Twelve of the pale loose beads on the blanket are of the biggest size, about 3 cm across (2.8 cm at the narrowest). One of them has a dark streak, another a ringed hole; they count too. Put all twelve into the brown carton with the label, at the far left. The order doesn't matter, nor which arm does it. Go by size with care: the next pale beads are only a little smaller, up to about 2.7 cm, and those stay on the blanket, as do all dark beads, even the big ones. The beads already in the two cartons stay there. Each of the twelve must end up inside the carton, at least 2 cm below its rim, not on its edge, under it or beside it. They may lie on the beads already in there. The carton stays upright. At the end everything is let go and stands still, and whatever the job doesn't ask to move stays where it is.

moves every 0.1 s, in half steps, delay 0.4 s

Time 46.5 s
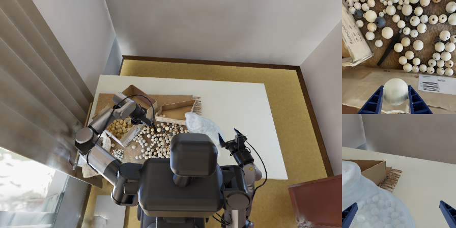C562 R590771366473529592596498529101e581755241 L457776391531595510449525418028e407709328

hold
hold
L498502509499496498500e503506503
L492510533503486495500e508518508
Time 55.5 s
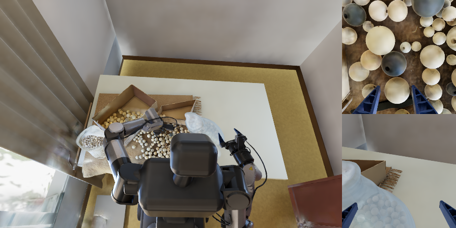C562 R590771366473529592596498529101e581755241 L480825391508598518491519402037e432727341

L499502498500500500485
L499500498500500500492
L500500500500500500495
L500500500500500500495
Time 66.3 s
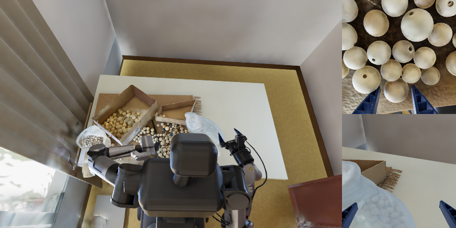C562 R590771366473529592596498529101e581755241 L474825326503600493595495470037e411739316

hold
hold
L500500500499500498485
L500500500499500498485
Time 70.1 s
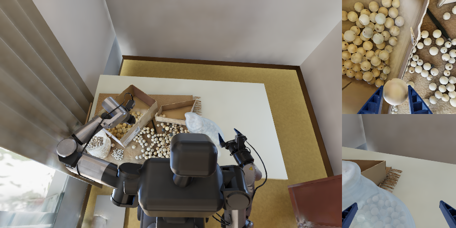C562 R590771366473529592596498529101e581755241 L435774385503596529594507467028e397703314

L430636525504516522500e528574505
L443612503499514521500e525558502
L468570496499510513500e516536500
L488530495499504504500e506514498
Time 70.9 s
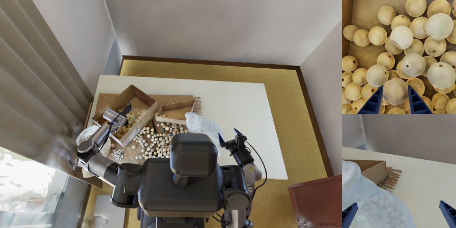C562 R590771366473529592596498529101e581755241 L412815403490591539583530453028e405727318

L502494499500500500514
L502488499500500500509
L500490500
L501494502
hold
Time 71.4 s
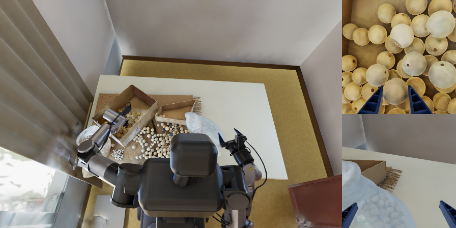C562 R590771366473529592596498529101e581755241 L412815403490591539583530453032e405727318

hold
hold
hold
L507486502500504500500e496494501
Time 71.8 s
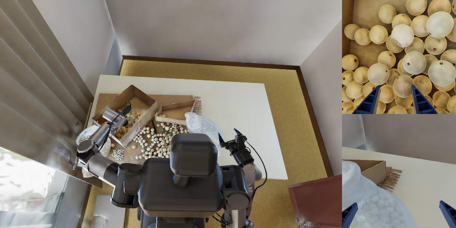C562 R590771366473529592596498529101e581755241 L412814403490591539583530453037e405726318

L527456501500516500500e490476501
L553416498498534501500e479452499
L572386483495548503500e475432498
L579374461494556508500e473420493
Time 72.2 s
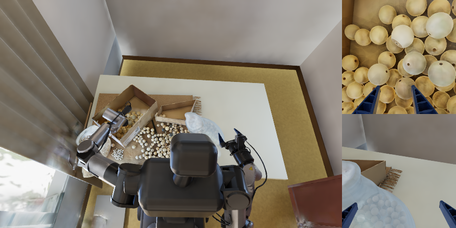C562 R590771366473529592596498529101e581755241 L413813403490592539582529452037e404724318

L578378434490562511500e475416484
L566394412487562514500e478418479
L550412406488556516500e484426477
L531438415489544513500e488444478
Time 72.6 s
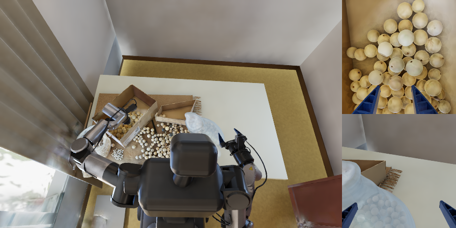C562 R590771366473529592596498529101e581755241 L427792398501593537562528427037e400713316

L515466446492528508500e494466485
L503488481497510505500e498486494
L499498496
hold
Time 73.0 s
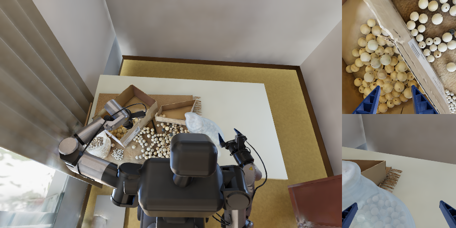C562 R590771366473529592596498529101e581755241 L438774379504596526525524406037e396699313

hold
hold
L504520491497508503500e501508504
L519566464490526509500e506532515
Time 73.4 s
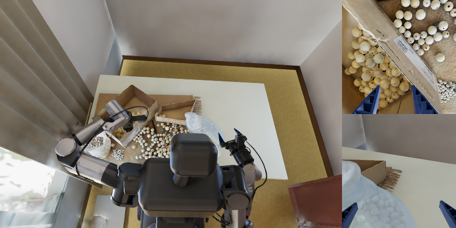C562 R590771366473529592596498529101e581755241 L438772377504597525520524405037e396697312

L545620426479550514500e513562527
L565654388471570516500e523586533
L584656364473582513500e533598531
L595640349475586507500e537602523
L596610353480580501500e541592514
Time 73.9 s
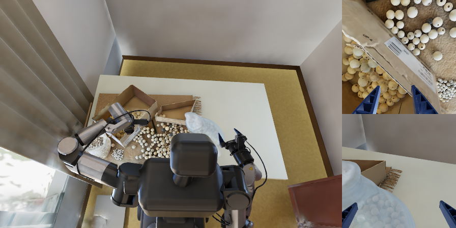C562 R590771366473529592596498529101e581755241 L441781372502598520506520402037e397701314

L581576375485564498500e537574509
L555542419491540496500e524546504
L522516465495516497500e511518501
L504504493
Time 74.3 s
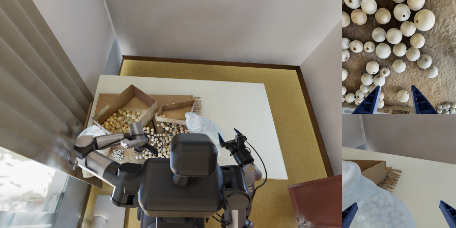C562 R590771366473529592596498529101e581755241 L460813343500600502442501418037e404720320

hold
hold
hold
L500508500
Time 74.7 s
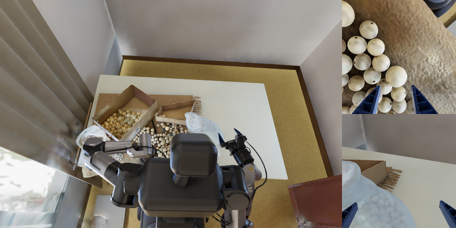C562 R590771366473529592596498529101e581755241 L467818333501600498429499430037e407728321

L500512500
L499514498
L501514498e507490517
L501514498e508486521
L497510503
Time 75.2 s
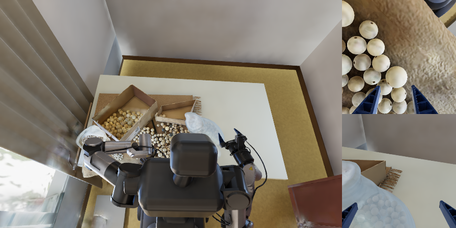C562 R590771366473529592596498529101e581755241 L466819333501600498429499430037e408727321

L497510503
L501508502
L502508499
L502508499e507494513
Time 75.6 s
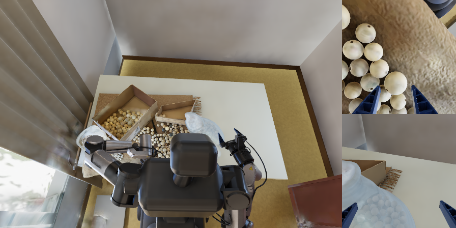C562 R590771366473529592596498529101e581755241 L466821332502600497429499430037e408727323

L499510498e508490514
L499508502
L499508502
L501508502
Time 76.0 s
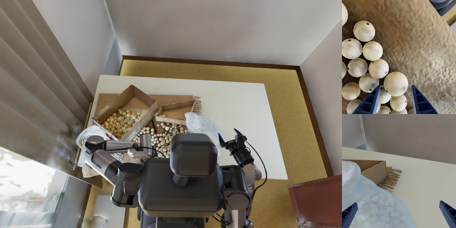C562 R590771366473529592596498529101e581755241 L467823333502600497429499430037e409727323

L502508499
L501508498
L502508499
L502506499e506496509
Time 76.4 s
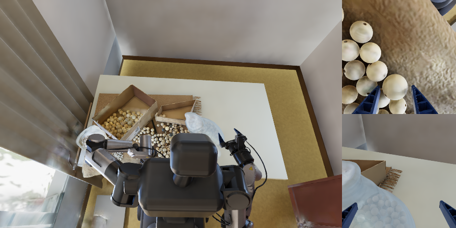C562 R590771366473529592596498529101e581755241 L466824333502600498429499430037e409726324

L501504498e504494509
hold
hold
hold
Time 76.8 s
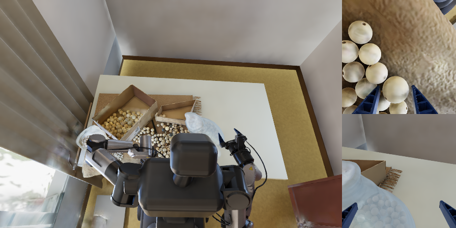C562 R590771366473529592596498529101e581755241 L466826333502600497429499430037e410726325

hold
L501500502500500500485
L501500502500500500485
L500500500500500500492
L500500500500500500494
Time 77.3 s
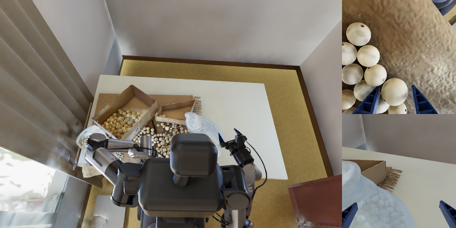C562 R590771366473529592596498529101e581755241 L466826333502600497429499430037e410726325

L500500500500500500494
L500500500500500500494
L500488500500500500504
L500476500
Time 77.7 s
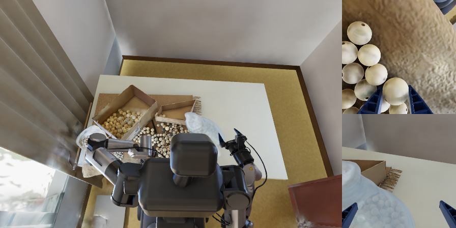C562 R590771366473529592596498529101e581755241 L466826333501600497429499430029e410725326

L501470502
L501470504
L499482504
L499492504
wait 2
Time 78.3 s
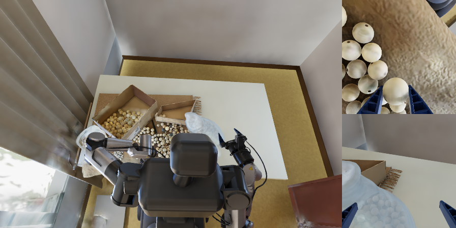C562 R590771366473529592596498529101e581755241 L467821332502600497429499430029e409723326

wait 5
L493496514501494502500e498496501
L474480550503476503500e491482498
L452456600507452502500e480460495
L439426636510432499500e475444490
L436394658514422492500e472436487
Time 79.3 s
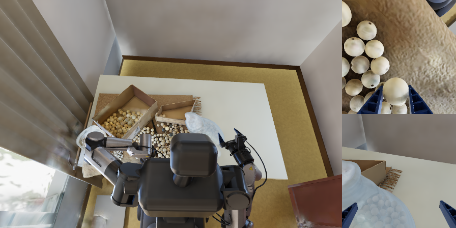C562 R590771366473529592596498529101e581755241 L466820333501600497430499429029e408721326

L440366658517420485500e472432480
L449348646517424477500e475432478
L462346624518438473500e479438476
L473368592516452475500e484452477
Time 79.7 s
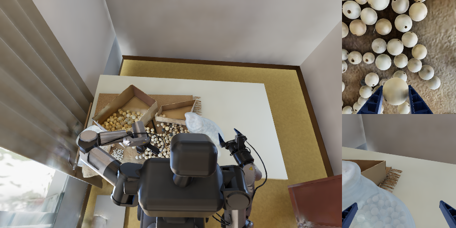C562 R590771366473529592596498529101e581755241 L455805357503600503468503405029e404712324

L483414554510472483500e490472486
L493466522505490495500e497490495
L497494505
hold
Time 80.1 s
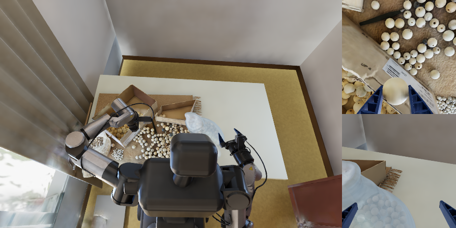C562 R590771366473529592596498529101e581755241 L447776382516597518516515403029e400701320

hold
hold
L499504511501498498500e501506502
L498512540507490496500e507518511
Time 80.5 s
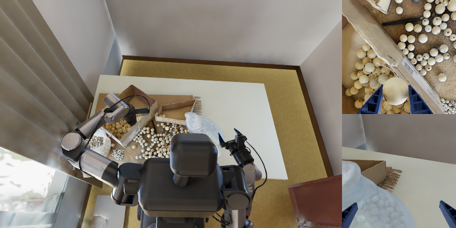C562 R590771366473529592596498529101e581755241 L446771385517596521521517404029e400699319

L495522576513480493500e514534521
L489534600513472488500e522550529
L478548611515464488500e529564532
L467566612515458488500e535574530
L458586598511454489500e540580527
L450604575508454490500e545580521
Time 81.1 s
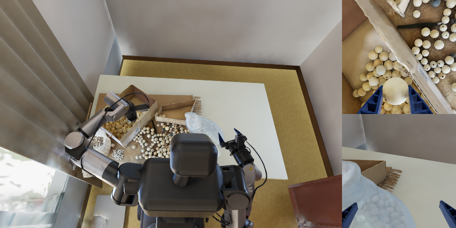C562 R590771366473529592596498529101e581755241 L445775399519593530534523409029e402705323

L447614549504458493500e545576515
L448616522499462496500e546568509
L459608502497468497500e540558504
L471588493498476499500e533544502
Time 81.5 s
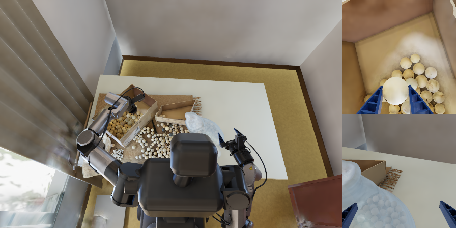C562 R590771366473529592596498529101e581755241 L436791421513588545563528427029e410719328

L483556490496486501500e521526501
L495522495e509510502
hold
hold
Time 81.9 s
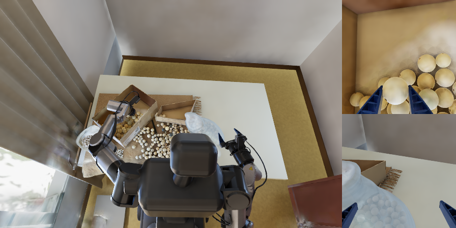C562 R590771366473529592596498529101e581755241 L427812423504588547578526443029e418730330

hold
hold
L498492501502500499514
L500486500502500499508
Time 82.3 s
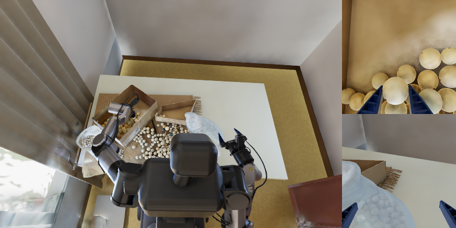C562 R590771366473529592596498529101e581755241 L427815422503589545579526445029e419733330

L498490499
hold
hold
hold
hold
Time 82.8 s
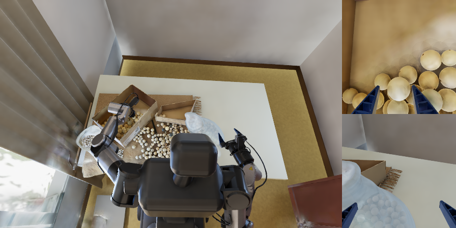C562 R590771366473529592596498529101e581755241 L427813423503588547579526445037e418732329

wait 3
L509486504499504498500e499492504
L535444507499516496500e487472507
L566390505499530496500e473446509
L586356490499544496500e465424507
L594350457496554499500e461414502
L585362424490556503500e463412493
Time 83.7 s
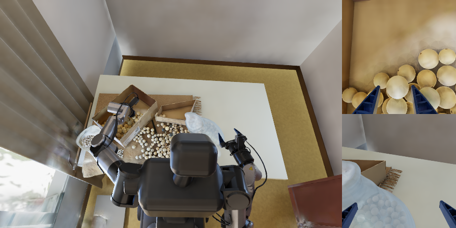C562 R590771366473529592596498529101e581755241 L429809422507589545577524441037e416728329

L568386405487554506500e468420490
L544418408489544507500e476436486
L523454438493526506500e484460488
L508484475497510503500e495484495
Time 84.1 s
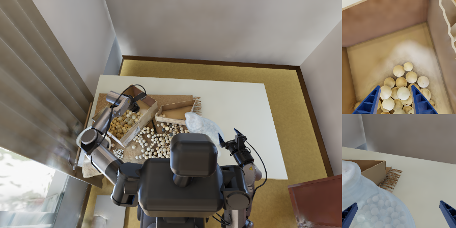C562 R590771366473529592596498529101e581755241 L448780413523591535551519416037e410715330

L501496496
hold
hold
hold
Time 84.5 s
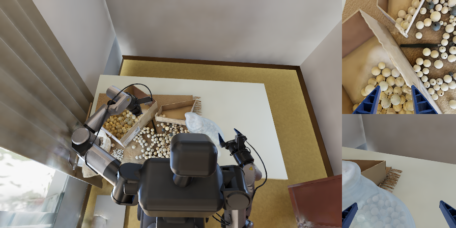C562 R590771366473529592596498529101e581755241 L454768400527593524532515406037e406705328

hold
L511520493499504502500e506506507
L535566474492518510500e522524519
L570620444487536520500e543548538
L595654415482550527500e564564545
L610662392483562529500e578572546
L610648382488568526500e582570538
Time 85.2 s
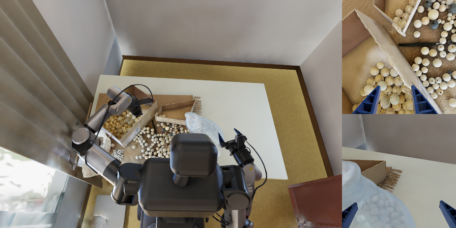C562 R590771366473529592596498529101e581755241 L457774398524595521527514405037e409708330

L597622383491566521500e580560529
L574588404496554516500e567546520
L546550440498536509500e544528511
L521520476499514504500e520510505
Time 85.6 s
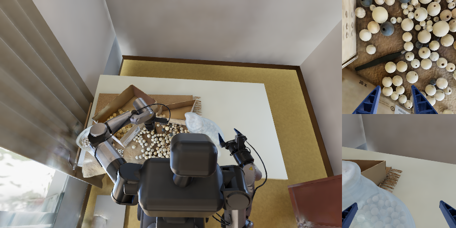C562 R590771366473529592596498529101e581755241 L477806378509600504483505402037e421719337

L506504498
hold
hold
hold
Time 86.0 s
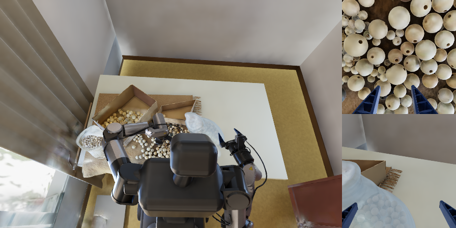C562 R590771366473529592596498529101e581755241 L487818364502600500457501410037e431726341

L500506500
L500512500
L502514499
L501512498499498498500e504488507
L501512498e504484507
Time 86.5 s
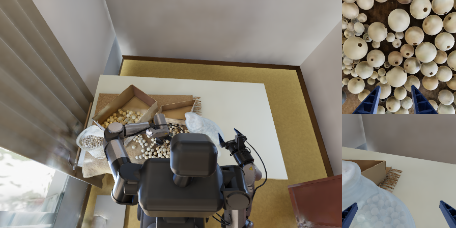C562 R590771366473529592596498529101e581755241 L487818365501600500457501410037e432727341

L497508503
L500508500
L502508499500498500500
L502510499
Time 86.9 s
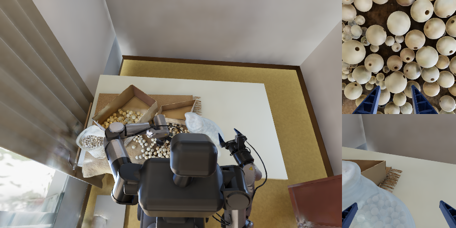C562 R590771366473529592596498529101e581755241 L487821364502600500458501409037e433726341

L502510499
L501510498e503494505
L501508498e503492505
L500506500500498500500
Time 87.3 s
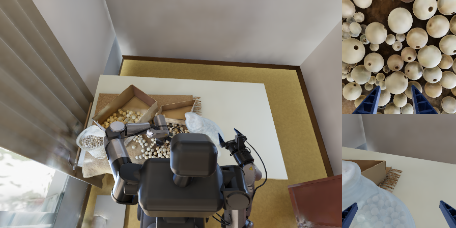C562 R590771366473529592596498529101e581755241 L487822365501600500459501409037e433726342

L501508502
L502508499
L501510498
L501506498
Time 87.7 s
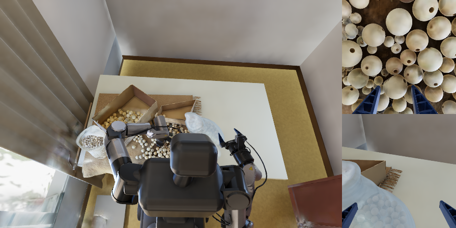C562 R590771366473529592596498529101e581755241 L487824364501600500459501409037e434726342

hold
hold
hold
hold
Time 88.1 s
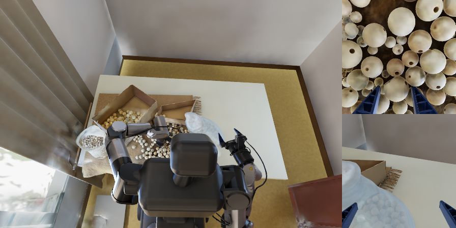C562 R590771366473529592596498529101e581755241 L487825365501600500460501408037e435726342

L502502499500500500485
L500502500500498500485
L500500500500498500492
L500500500500500500494
L500500500500500500494
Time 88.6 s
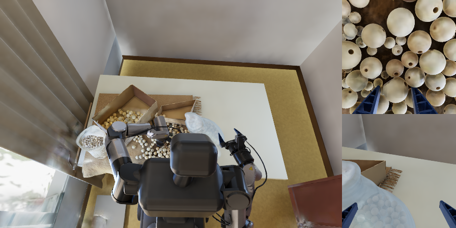C562 R590771366473529592596498529101e581755241 L487825364502600500460501408030e435726342

L500500500500500500494
L500488500500500500504
L500476500
L501468502
L501468504
L501480504
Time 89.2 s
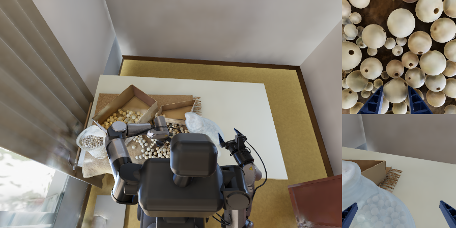C562 R590771366473529592596498529101e581755241 L487825364501600500460500408028e434726342

L503492503
hold
hold
hold
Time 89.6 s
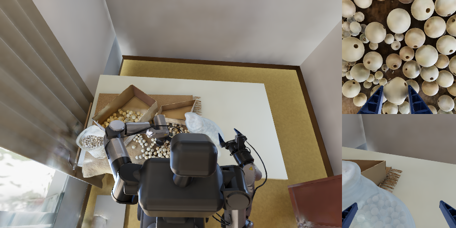C562 R590771366473529592596498529101e581755241 L487820364502600500460501408028e433723343

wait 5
L487490507500494500500e489494497
L458464528498482499500e464482491
L415430555497466497500e435462480
L384396570498454494500e415446467
L366366571500448492500e405432455
L361344560503450489500e408424442
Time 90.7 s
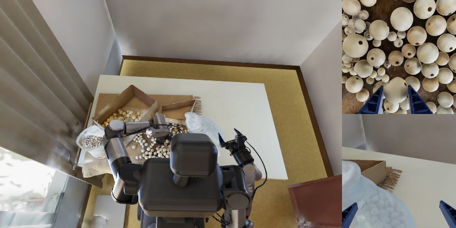C562 R590771366473529592596498529101e581755241 L484816366502600499465500406028e429720341

L367336545507456486500e416422433
L387346526509466487500e433430433
L414374512508476490500e454444444
L451420503507486494500e474464465
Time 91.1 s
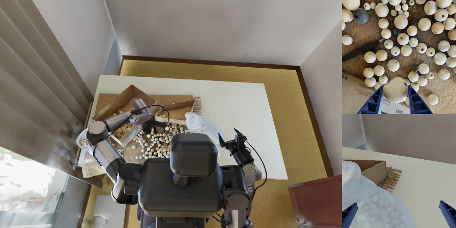C562 R590771366473529592596498529101e581755241 L459790379509600500499500400028e413709333

L478470502503494497500e490486484
L494496500
L496502499
hold
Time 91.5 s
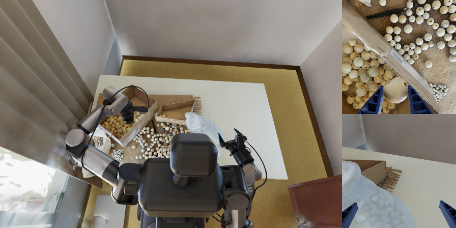C562 R590771366473529592596498529101e581755241 L441764383516598507517505402028e402697323

hold
L496512509500496500500e503508503
L490538534503488495500e507530511
L480576557504476491500e510556514
